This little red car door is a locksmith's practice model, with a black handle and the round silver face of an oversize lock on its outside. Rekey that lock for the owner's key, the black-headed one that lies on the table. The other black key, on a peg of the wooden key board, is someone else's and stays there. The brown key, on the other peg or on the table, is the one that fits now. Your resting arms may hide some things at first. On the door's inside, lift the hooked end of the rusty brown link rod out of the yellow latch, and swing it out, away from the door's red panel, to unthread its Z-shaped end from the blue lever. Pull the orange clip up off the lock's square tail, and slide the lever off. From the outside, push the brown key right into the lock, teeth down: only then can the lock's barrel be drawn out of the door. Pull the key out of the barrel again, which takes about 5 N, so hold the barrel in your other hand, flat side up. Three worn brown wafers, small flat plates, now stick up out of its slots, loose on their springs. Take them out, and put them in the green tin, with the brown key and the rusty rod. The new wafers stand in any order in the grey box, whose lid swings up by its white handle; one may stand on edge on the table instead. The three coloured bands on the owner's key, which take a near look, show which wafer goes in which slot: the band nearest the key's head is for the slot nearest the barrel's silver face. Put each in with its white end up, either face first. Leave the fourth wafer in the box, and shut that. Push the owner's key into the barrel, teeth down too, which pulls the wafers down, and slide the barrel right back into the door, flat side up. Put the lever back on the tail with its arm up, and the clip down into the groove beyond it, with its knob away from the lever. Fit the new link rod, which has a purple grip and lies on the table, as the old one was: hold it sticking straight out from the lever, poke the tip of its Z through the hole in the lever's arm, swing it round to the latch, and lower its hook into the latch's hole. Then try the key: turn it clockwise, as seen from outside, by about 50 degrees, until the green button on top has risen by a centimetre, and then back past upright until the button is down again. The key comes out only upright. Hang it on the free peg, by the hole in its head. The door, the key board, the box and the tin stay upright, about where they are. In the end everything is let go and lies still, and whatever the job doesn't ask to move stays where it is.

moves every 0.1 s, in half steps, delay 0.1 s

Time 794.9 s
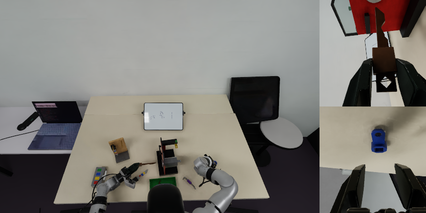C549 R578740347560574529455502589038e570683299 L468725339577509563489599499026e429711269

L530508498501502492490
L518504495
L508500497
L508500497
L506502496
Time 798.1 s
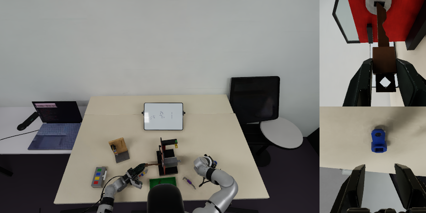C549 R578740347560574529455502589038e570683299 L475727339577501564497600502026e434716269

L474506494
L486502499
L504500502
L514498505
L514498505
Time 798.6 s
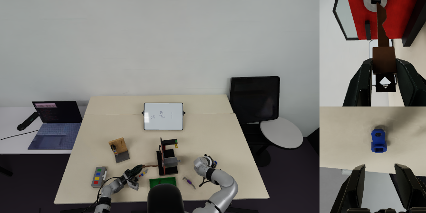C549 R578740347560574529455502589038e570683299 L472728338578501563497600501026e432715269

L508498503
hold
hold
hold
L504498500502496500490
L504498500502492498490
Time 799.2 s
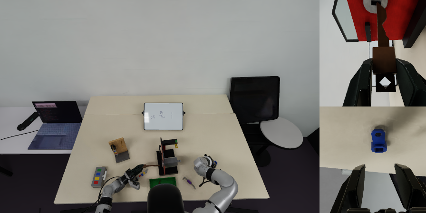C549 R578740347560574529455502589038e570683299 L473728338578501563497600502026e433715269

L504498502504490496490
L502494504504488496490
L506496504502492498490
L508498503
L504498502
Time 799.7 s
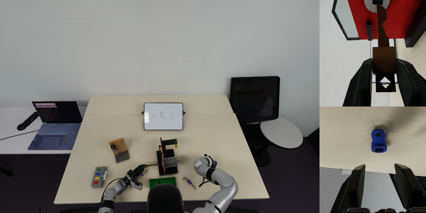C549 R578740347560574529455502589038e570683299 L475728338574499567499600503026e434717266

hold
hold
hold
L504500500
L508500501
L510500503
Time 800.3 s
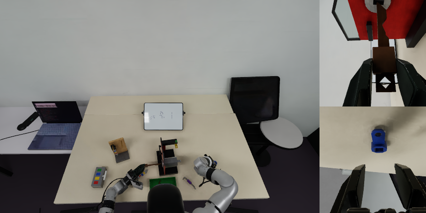C549 R578740347560574529455502589038e570683299 L476728339574499568498600503026e435718266

L510502501
L514502501
L518500501
L520500501
L500500500500500500490
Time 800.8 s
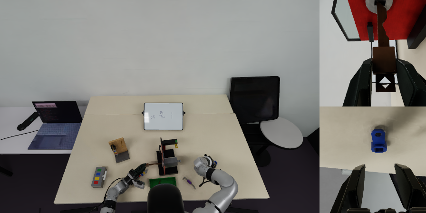C549 R578740347560574529455502589038e570683299 L477727340572498569499600504026e436719266

L500500500500500500490
hold
hold
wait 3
L500502498500498498490
L500502496500494498490
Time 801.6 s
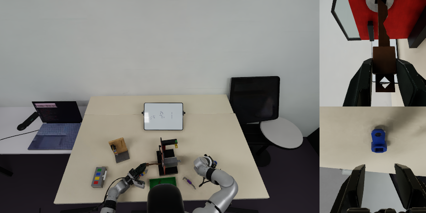C549 R578740347560574529455502589038e570683299 L477727340572498570499600504026e436719266

L500502496500492498490
L500500496502492498490
hold
hold
L502498500
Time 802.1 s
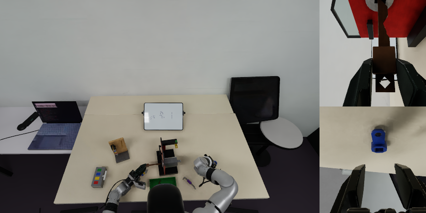C549 R578740347560574529455502589038e570683299 L477728339569497573501600504026e437720264

L506500498
L508500499
L508502499
L510502499
L510502499
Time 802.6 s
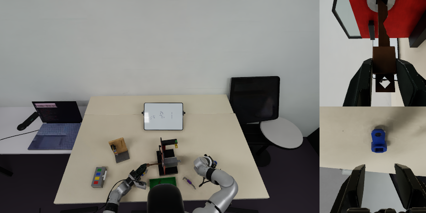C549 R578740347560574529455502589038e570683299 L478727339568496573501600505026e437721264

L512502501
L512500499
L514500499
L514500501
L512500501
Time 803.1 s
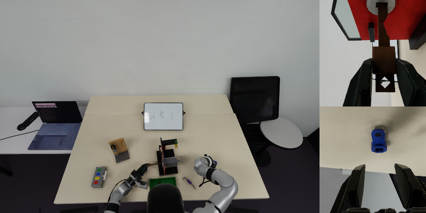C549 R578740347560574529455502589038e570683299 L480727339568496573501600504026e438721264

L508500499
L506500498
L506500498
L504500498
L504500498
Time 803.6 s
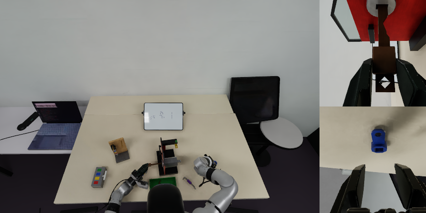C549 R578740347560574529455502589038e570683299 L480727339568496573501600504026e439722264

L504500498
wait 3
L506500502
L512500503
L512498503500498500490
L512498503
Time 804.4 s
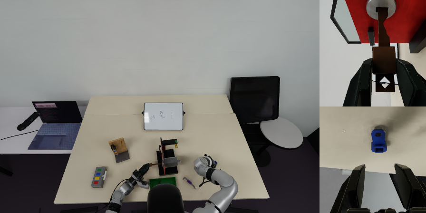C549 R578740347560574529455502589038e570683299 L482727340568496573501600504026e439722264

L514498503
L514500503
L516498503
L516498501
L516498501
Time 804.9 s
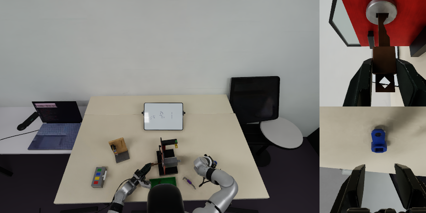C549 R578740347560574529455502589038e570683299 L485727340568497573501600504026e441723264

L516500501
L520500499500504500490
L518500499
L518498499
L520500499
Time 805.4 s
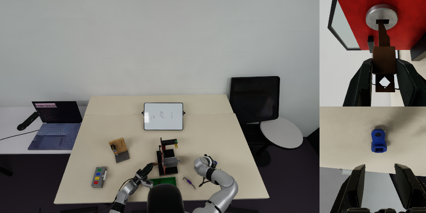C549 R578740347560574529455502589038e570683299 L487727340568497573501600504026e442724265

L520498499
L520498499
L522498501
L522498499
L520500499
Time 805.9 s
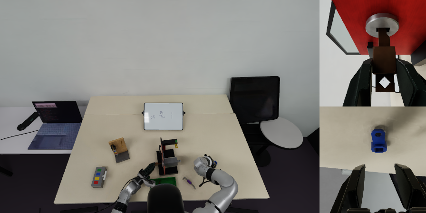C549 R578740347560574529455502589038e570683299 L491727341568497573501600504026e444725265

L520500499
L520500499
L520498499
L522498497
L520498497
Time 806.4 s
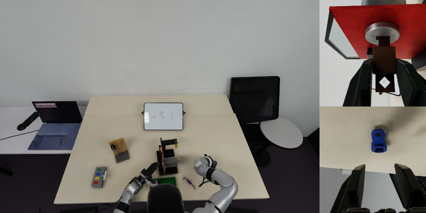C549 R578740347560574529455502589038e570683299 L493727341568497573501600504026e446726266

L520498497
L522500497
L522500497
L522498497
L522498497
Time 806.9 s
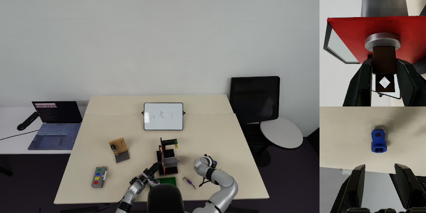C549 R578740347560574529455502589038e570683299 L496727341567497574501600504026e448727266

L524498496
L500500500500500500490
L500500500
hold
hold
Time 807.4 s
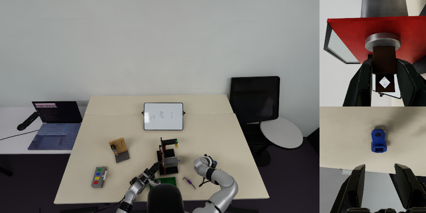C549 R578740347560574529455502589038e570683299 L497727342567497574500600504026e448727266

hold
L496500498
L490500497
L488500497
L484500497
L482500497
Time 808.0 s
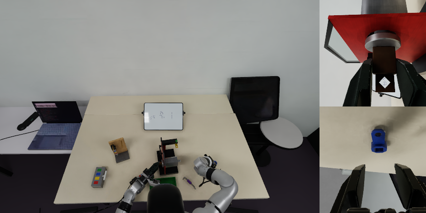C549 R578740347560574529455502589038e570683299 L496727341568497574500600504026e447727266

L482500497500498500490
L482500497
L482500497
L482500497
L482500497
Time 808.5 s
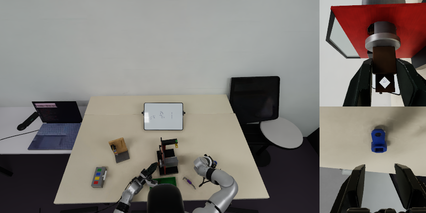C549 R578740347560574529455502589038e570683299 L493727341567497574500600504026e445726265

L480500497
L480500499
L480500499
L480500499
L480500499
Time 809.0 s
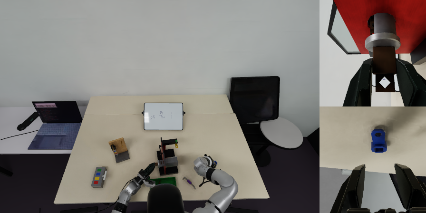C549 R578740347560574529455502589038e570683299 L490727340567497574500600504026e443725265

L480500497
L478500497
L480500499
L480500499
L480500499
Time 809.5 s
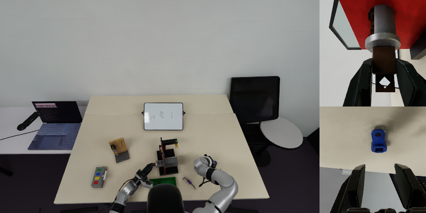C549 R578740347560574529455502589038e570683299 L486727340567497574500600504026e442724264

L478500499
L484500499
L490500499
L492500499
L494500500
